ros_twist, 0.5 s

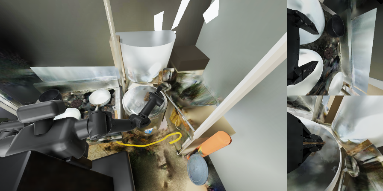R 495 -699 109, 82 -6 -58, -43 -72 -54, 7. L 476 332 176, 78 -22 -59, -27 -96 0, 108. Camera -305 -401 1025, 64 -17 -75, -25 -97 0

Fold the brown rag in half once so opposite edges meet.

right_twist: {linear: {x: -0.011, y: -0.006, z: -0.006}, angular: {x: -0.15, y: 0.09, z: -0.01}}
right_gripper: {position: 0.022}
left_twist: {linear: {x: 0.000, y: 0.000, z: 0.000}, angular: {x: 0.00, y: 0.00, z: 0.00}}
left_gripper: {position: 0.108}
